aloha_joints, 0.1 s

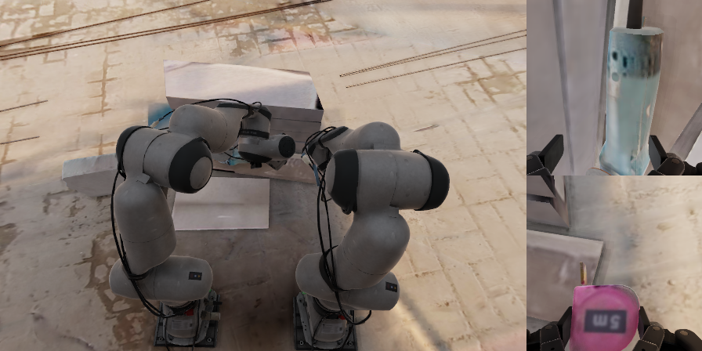R joints -11 10 7 -149 51 178 -60, 487 -320 86, 34 3 -94, 7 -100 -1, 68. L joints -1 25 -28 -124 77 133 -8, 567 48 98, 47 39 -79, -85 -4 -53, 89. Camera -140 -28 1172, 48 1 -88, 2 -100 0
[-0.023, 0.438, -0.481, -2.168, 1.351, 2.327, -0.139, 1.00, -0.190, 0.172, 0.126, -2.609, 0.897, 3.103, -1.046, 0.76]

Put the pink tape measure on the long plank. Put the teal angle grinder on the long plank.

[0.053, 0.245, -0.522, -2.342, 1.139, 2.431, -0.083, 1.00, -0.190, 0.172, 0.126, -2.609, 0.897, 3.103, -1.046, 0.31]
